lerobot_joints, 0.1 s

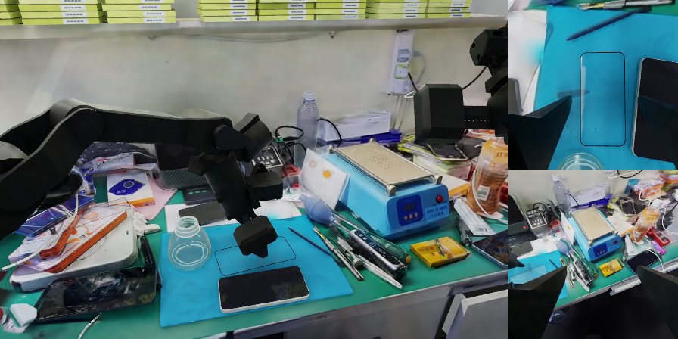R joints 0 70 75 -45 0 -1, 351 -309 293, 76 0 -65, 1 -100 2, 86. L joints -35 137 118 -52 10 28, 424 -23 47, 15 -31 -94, -90 -43 0, 82. Camera -71 -80 453, 88 10 -46, 12 -99 0
{"right_j1.pos": 0.4, "right_j2.pos": 70.0, "right_j3.pos": 74.8, "right_j4.pos": -45.2, "right_j5.pos": 0.5, "right_j6.pos": -0.8, "right_grip.pos": 100, "left_j1.pos": -35.1, "left_j2.pos": 137.4, "left_j3.pos": 117.6, "left_j4.pos": -52.1, "left_j5.pos": 9.7, "left_j6.pos": 27.9, "left_grip.pos": 95}

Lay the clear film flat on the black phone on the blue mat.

{"right_j1.pos": 0.4, "right_j2.pos": 70.0, "right_j3.pos": 74.8, "right_j4.pos": -45.2, "right_j5.pos": 0.5, "right_j6.pos": -0.8, "right_grip.pos": 100, "left_j1.pos": -35.1, "left_j2.pos": 137.4, "left_j3.pos": 117.1, "left_j4.pos": -51.5, "left_j5.pos": 9.5, "left_j6.pos": 27.5, "left_grip.pos": 96}
